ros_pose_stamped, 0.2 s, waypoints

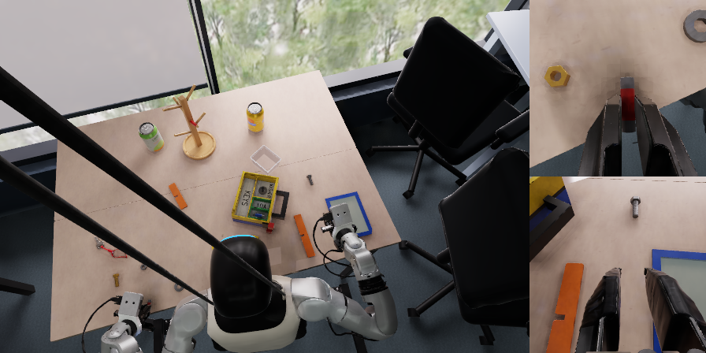R 244 -253 100, 82 18 -54, 21 -98 -1, 18. L 46 317 32, 56 -17 -81, -25 -97 3, 9. Camera -87 -39 1041, 46 -3 -89, -11 -99 -2
right_pose: {position: {x: 0.2441, y: -0.2528, z: 0.0998}, orientation: {x: -0.871, y: -0.091, z: -0.479, w: 0.055}}
right_gripper: {position: 0.0179}
left_pose: {position: {x: 0.0456, y: 0.3169, z: 0.0318}, orientation: {x: 0.945, y: -0.116, z: 0.301, w: 0.051}}
left_gripper: {position: 0.0090}

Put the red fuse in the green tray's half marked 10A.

right_pose: {position: {x: 0.2443, y: -0.2530, z: 0.1000}, orientation: {x: -0.870, y: -0.084, z: -0.482, w: 0.054}}
right_gripper: {position: 0.0176}
left_pose: {position: {x: 0.0936, y: 0.2726, z: 0.0415}, orientation: {x: 0.912, y: -0.138, z: 0.338, w: 0.184}}
left_gripper: {position: 0.0000}
